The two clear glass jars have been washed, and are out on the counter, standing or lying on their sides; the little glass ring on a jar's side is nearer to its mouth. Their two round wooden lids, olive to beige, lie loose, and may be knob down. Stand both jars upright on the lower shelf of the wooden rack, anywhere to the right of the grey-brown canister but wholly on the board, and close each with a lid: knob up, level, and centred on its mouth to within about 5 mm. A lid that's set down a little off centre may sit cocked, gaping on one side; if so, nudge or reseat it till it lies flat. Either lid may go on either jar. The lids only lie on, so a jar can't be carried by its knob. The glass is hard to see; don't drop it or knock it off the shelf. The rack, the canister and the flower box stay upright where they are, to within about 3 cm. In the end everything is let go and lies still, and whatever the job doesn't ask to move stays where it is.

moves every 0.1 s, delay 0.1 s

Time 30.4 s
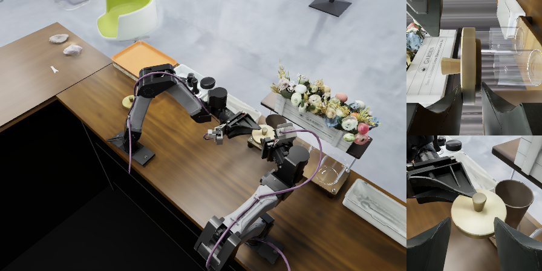C551 R558710420480501598598495520048 L554722436566499425503600501021

R503519533497506502500
R506516527497507502500
R507511522498507501500
R505509520499505501500
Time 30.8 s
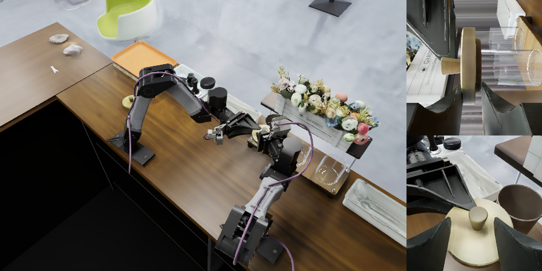C551 R556715430480502598598496520048 L554722436566499425503600501021

R504502512501504500500
R503498504501504500500
R503497500
R502497499
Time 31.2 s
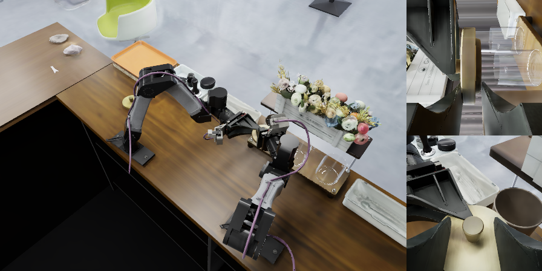C551 R557716434483501599598496517048 L554722436566499425503600501021

R502499499
hold
hold
hold
R501501500499500500460
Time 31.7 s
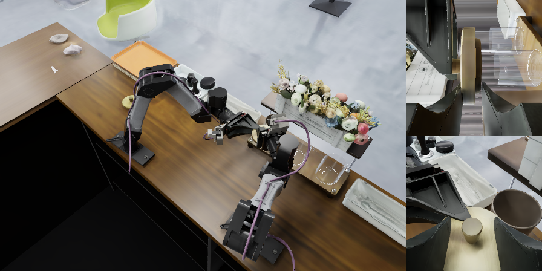C551 R557715434484500599599495516048 L554722436566499425503600501021

R501501500499500500460
R501501500500500500470
R500500500500500500480
R500500500500500500480
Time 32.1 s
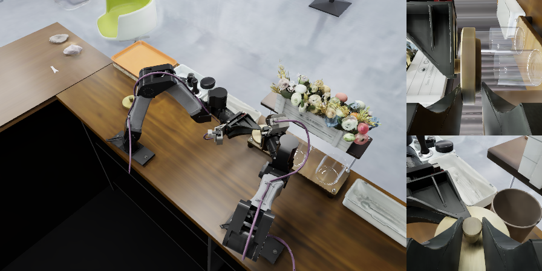C551 R557715434485501599599495515021 L554722436566499425503600501021

R500500500500500500480
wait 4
L500500500500500500531
L500500500500500500531
L500500500500500500525
hold
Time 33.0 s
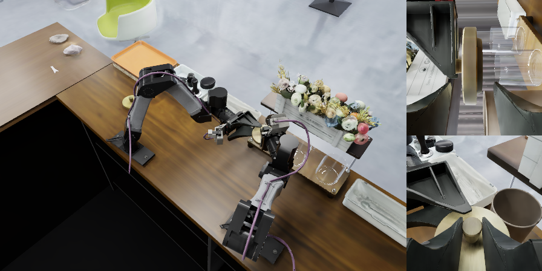C551 R557715434485501599599496515021 L554722436566499425503600501050

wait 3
L487500511
L475498521500499500500
R508501494501503500490 L464500531499498501500
R517501488501506500490 L458495537499497501500
R533502474503513501490 L454498538492489508500
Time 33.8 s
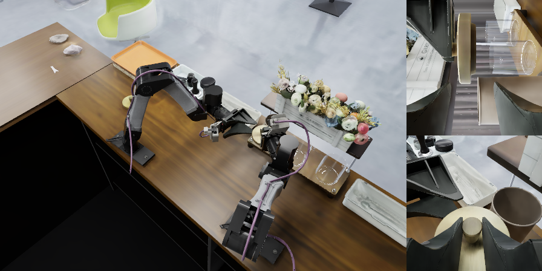C551 R558716433486501599599496514021 L548723443569500427501600501050

R546502463504518501490 L452504537485481516500
R553504452504522501490 L448509539476469521500
R555505448504524501490 L448512545471459524500
R554506445503526501490 L446517550467451522500
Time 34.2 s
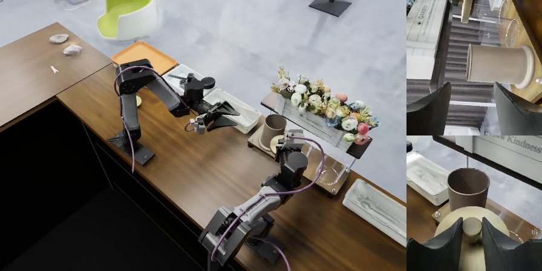C551 R576717419513496599599495486021 L532725454581503442486598486050

R553506444502527502490 L445519555466447518500
R551505442502529502490 L443522560464444513500
R550505440502530502490 L441524561462442509500
R546505441501529502490 L438523563461440504500
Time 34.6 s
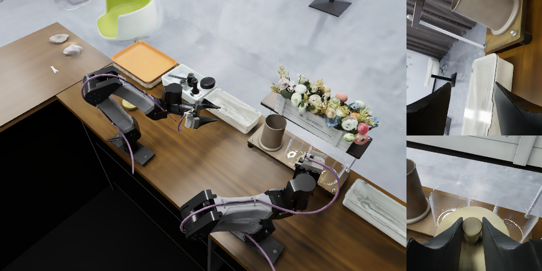C551 R596719398550494587586496450021 L515730468598511486483585450050

R543504442501527502490 L436523564462439500500
R535505464501520503490 L433522561464438494500
R528506485501514503490 L430522557465437490500
R520504503501509501490 L425523553469436486500
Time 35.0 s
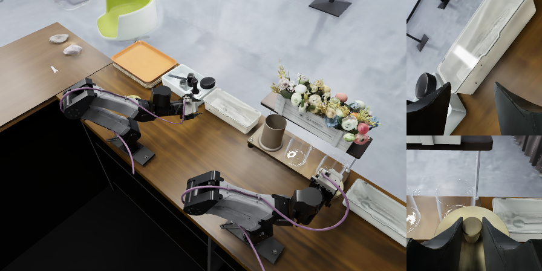C551 R609721381572495569569498428021 L496737484591520537518562423050

R517501511501507500490 L421521549473435483500
R512499507500505499490 L417519545478433481505
R509499499500505500490 L415516541483432479505
R507496496500505498490 L413512537489431479500
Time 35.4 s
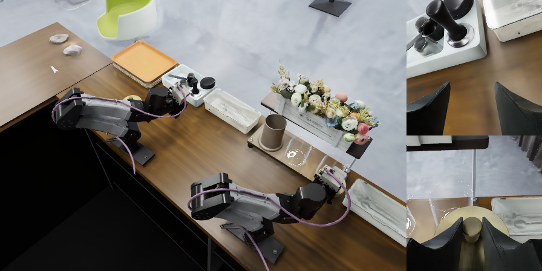C551 R613723384575496566566500425021 L473744496556529578568538437053

R505494498500503498490 L412509533494431479500
R503495499 L415504528500432479500
R503495500 L418500524505433479500
R502495500 L426498517509439481500
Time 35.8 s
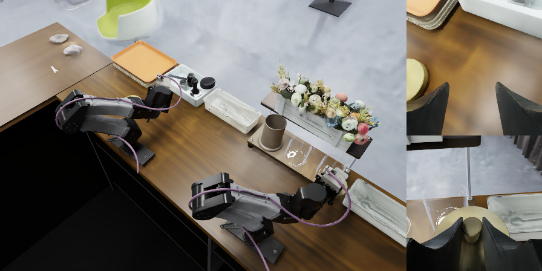C551 R614723384577497564564501423021 L446750504497536593597525493054

R502495500 L433497512512445482500
R501496500 L446496509515455484500
R501496500 L454497507515462487500
R501496500 L466498506513473491500
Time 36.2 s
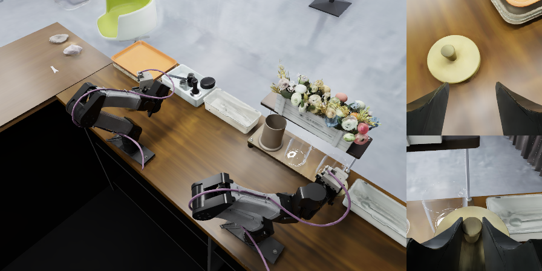C551 R614723384577496563564501423021 L427753507452535581588513546054

R501496500 L474498505511480494500
R501496500 L484497503508488496500
R501496501 L489497500505492499500
R500497500 L493497500504495499500
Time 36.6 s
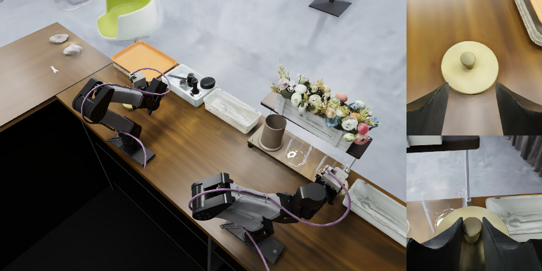C551 R614722384577496563564500423021 L421754509441533573579505562054

L493496500504496500500
L494496500504496500500
L493496500503496500500
L494497499503497500500
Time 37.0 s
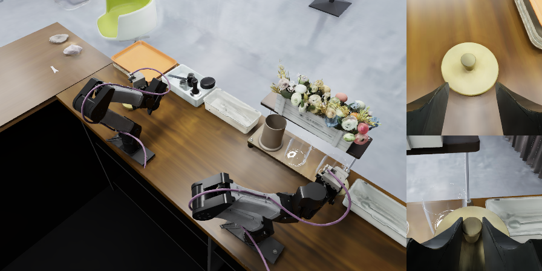C551 R615722384577495564564500423021 L420754509439532573577503563054

L496498499
L498499499
L498502498
L498503498
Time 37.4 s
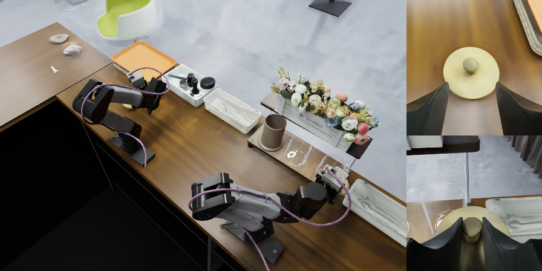C551 R615722384577495564564499423021 L420753509438531572576501565054

L499503498
L499503498
L499503498
L499502499
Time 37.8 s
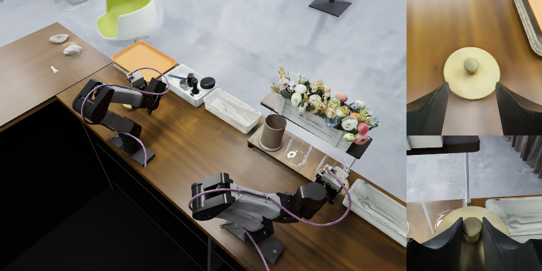C551 R615722384577495564564499423021 L419753509438531572576501565054

L500501499
hold
hold
R504500511500498500490 L497504505501498503500
R509500522500496500490 L492508509503495505500
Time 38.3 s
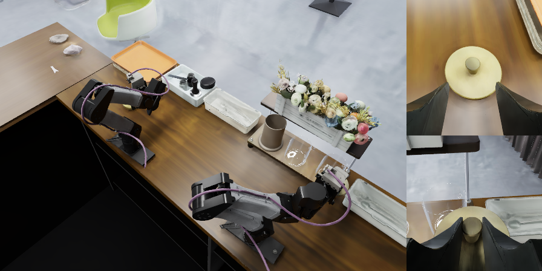C551 R614722384577495564564499423021 L419753509438530572576499565054

R516499539500493500490 L486513510503492509500
R521500548500493500490 L481517507500492512500
R521500549500495500490 L480515506499492513500
R520500545501498500490 L480515504496492515500
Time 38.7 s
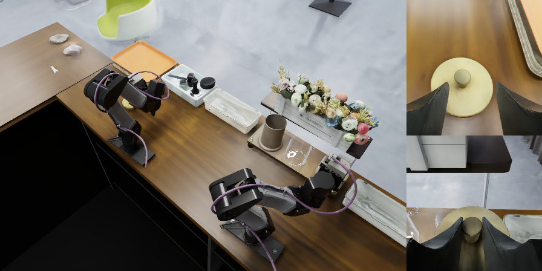C551 R619722399568496573573500432021 L417756516432520570570490571054

R516499534 L482517501493494513500
R512500525501504500490 L484518499490497512500
R507500512501505499490 L487516500491499509500
R506498503501504499490 L490516501491500507500
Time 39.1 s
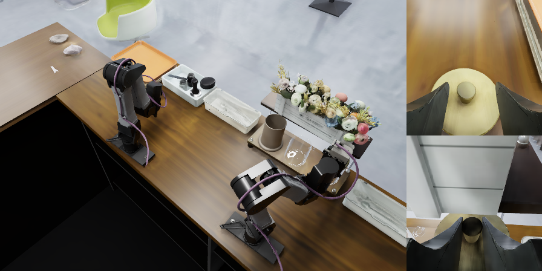C551 R623723411566497575575500434021 L413760518426513566565492575054

R502510497500504501490 L494513500491502505500
R498522496499502502490 L498509501493503503500
R496527496498502503490 L502506502495503502500
R494533496497501504490 L503506502495503502500
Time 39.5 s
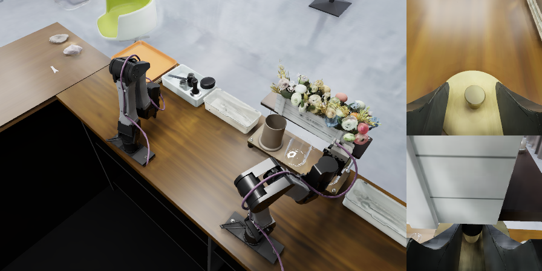C551 R624723412567495574574500433021 L410762518424513564564498577054

R497518498499501502490 L503506502496503501460
R501505500500501500490 L503505502496503501460
L503504502497503501464
L502503502498502501480
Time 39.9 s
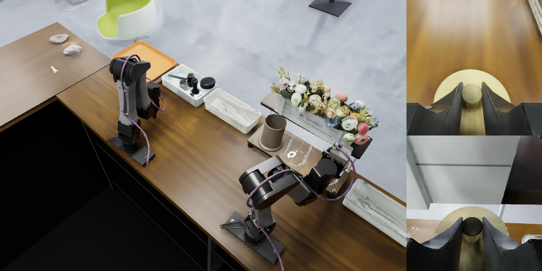C551 R625727411567496574574500433021 L410762518424513564564500577021

L502503502498502501481
L501503501498501500481
L504484507501501499490
R499502499 L507463514505501497490
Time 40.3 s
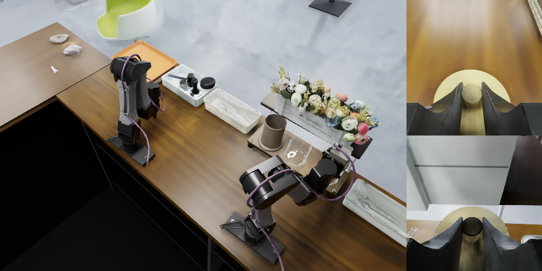C551 R625727411568496573573500432021 L410762518424513564565502576021

R499502499500500500540 L526458510507510497490
R498503499500500500540 L545456507511517497490
R497485494501501498530 L565466496507527500490
R496469489502502497500 L572475486503532504490
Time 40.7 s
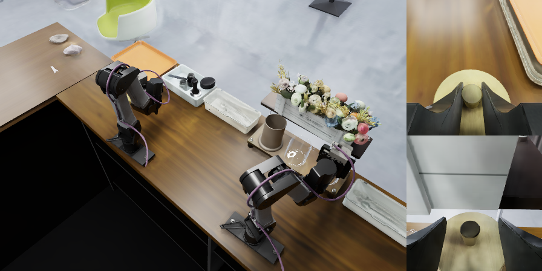C551 R625726411568494573573499432059 L420753520436513575576502565021

R483472475501501497500 L576477477503534505490
R472482465501501497500 L576478473503535506490
R478476457501503496500 L579471471505533503490
R485466457501504496500 L581465470506531501490
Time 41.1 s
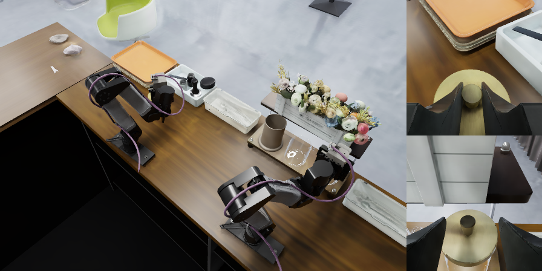C551 R620718403571493570570499429060 L449747513476510597597507523021

R501448454502509495500 L580468466506529500490
R511435452502513496500 L579471463505527500490
R518436451501515498500 L572478457503525502490
R520444452500516501500 L569477453503524500490
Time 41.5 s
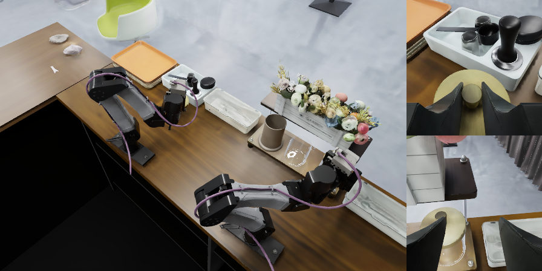C551 R621705386580493559559498419060 L476742501515507599598513485021

R517452457500515502500 L567473448502522497490
R514455462500513502500 L565474445501521496490
R510464471500510500500 L562473442500519494490
R506471478500507499500 L560474440500518493490
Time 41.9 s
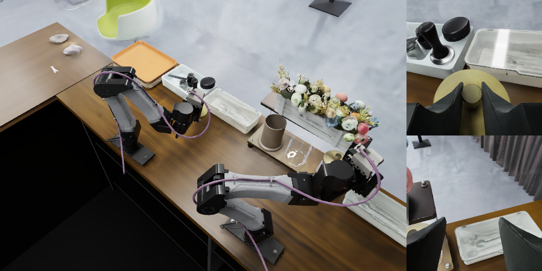C551 R627690372590496544544500410060 L498737483542506590589517457021

R502484487500504500500 L559475439499515493490
R501491492 L559475439499514494490
R500494495 L561474440498512493490
R499495495 L562474442497510492490
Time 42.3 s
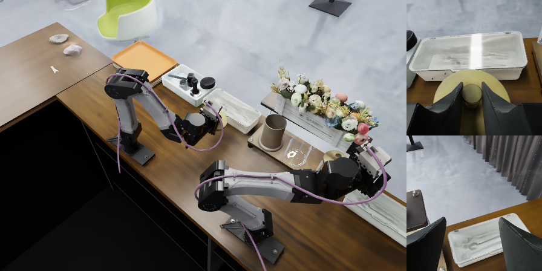C551 R628686369591496541541500409060 L518733463560505580578517440021

R499495495 L564474442496510491490
R499494496 L565473441495510490490
R499495498 L565472440494511489490
R499496499 L565472440493512488490
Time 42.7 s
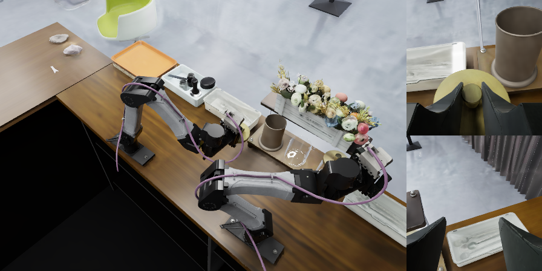C551 R628685368592496540540500408060 L540728444569504572571513431021

L561477455493510489490
L558482470494508490490
L546487487495504492490
L535489495496502493490
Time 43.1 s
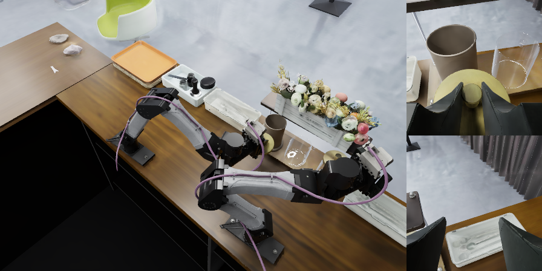C551 R628685367592496539539500408060 L559726429577503563563507423021

L520487503496500494490
L511485503496499494490
L506483501496499494490
L505484500496499493490
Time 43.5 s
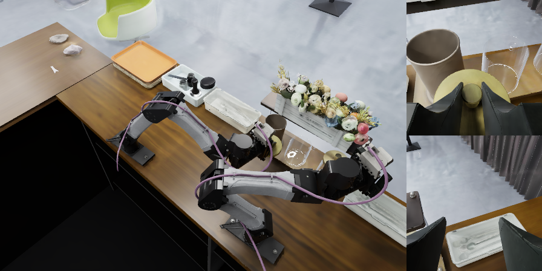C551 R628685368592496539539500408060 L565727428578503562562507422021

L504485501496499494490
L503486501496499494490
L503487501496499494490
L502490502497499496490
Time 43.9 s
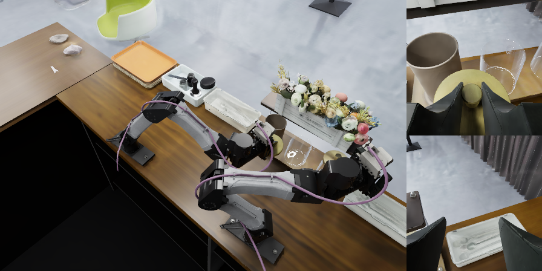C551 R628685368592496539539500408060 L566726428578502562562505422021

L501492502498499497490
L500495501
L499497501
L499497500
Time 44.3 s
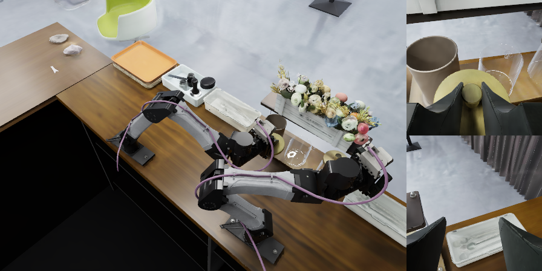C551 R628685368592496539539500408060 L567724428578501562562502422021

L499497501
L499497500
L499498500
L499498500
L499498500
L499498500
L500498500
L500498500
L499498500
L499498500
L510498500
L520497500500499499490
L536500502
L545515504501498504490
L546525507502498506490
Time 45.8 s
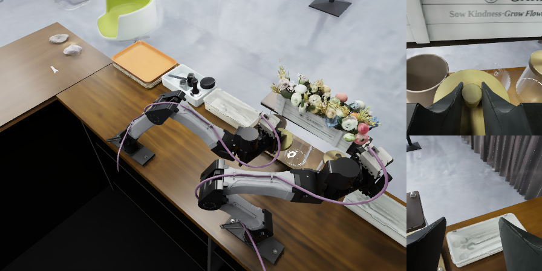C551 R628685368592496539539500408060 L574717428577498564564496423021

L543524508501500505490
L539519510500500503490
L538515511
L533516510
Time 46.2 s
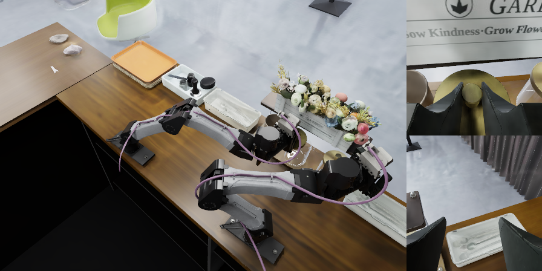C551 R628685368592496539539500408060 L587719432575500566566498425021

L527520507500502503490
L517523502501502503490
L511519501
L507522502500501504490
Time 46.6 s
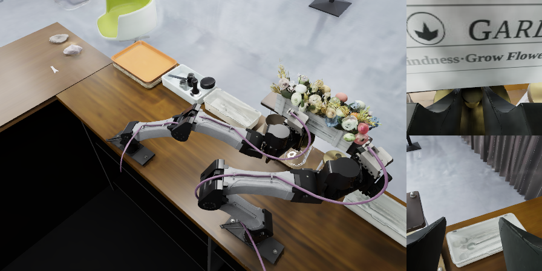C551 R628685368592496539539500408060 L594720434575500566566498425021

L507526501498501505490
L507530502497502506490
L507534502496502506490
L507532501497501505490
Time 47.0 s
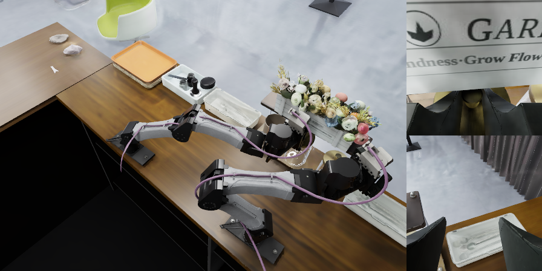C551 R628685368592496539539500408060 L595721435575503566566499425021

L506527499498501504490
L505524498499501503490
L504522498500501503490
L504522498501501503490
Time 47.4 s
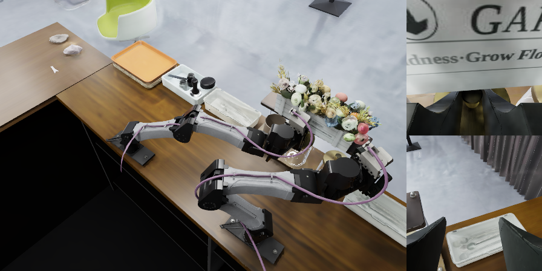C551 R628685368592496539539500408060 L595723435575506566567497425021

L504522498501502504490
L503520498501501503490
L502513499
L500506500500500501540
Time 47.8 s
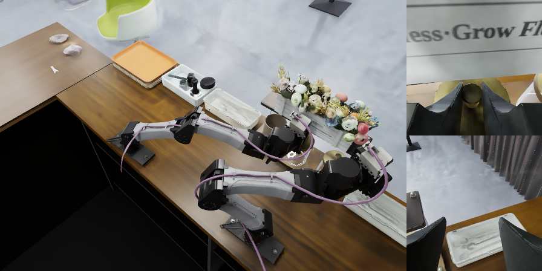C551 R628685368592496539539500408060 L596728434575507566566499425021

L500502500500500501540
L500500501500500500532
hold
hold
